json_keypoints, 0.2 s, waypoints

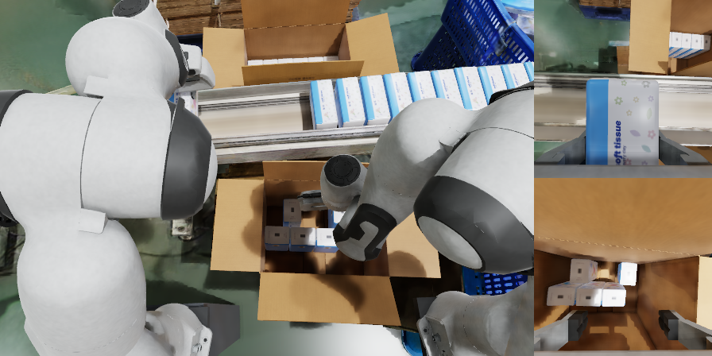R 302 -97 -23, 2 -13 -99, -1 -99 13, 76. L 566 302 139, -2 -6 -100, 3 -100 6, 48. Camera 49 80 906, 35 1 -94, -4 -100 -3
{"right": {"points": [300.5, -80.6, 96.2, 302.7, -48.8, -29.2, 302.2, -144.3, -16.3]}, "left": {"points": [569.4, 309.5, 258.9, 567.3, 268.6, 141.1, 565.6, 336.1, 137.1]}}

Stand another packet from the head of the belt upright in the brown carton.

{"right": {"points": [296.8, -78.7, 150.7, 300.7, -42.8, 26.3, 307.3, -139.6, 36.9]}, "left": {"points": [564.0, 308.8, 276.7, 556.7, 266.2, 160.3, 552.2, 330.1, 154.9]}}
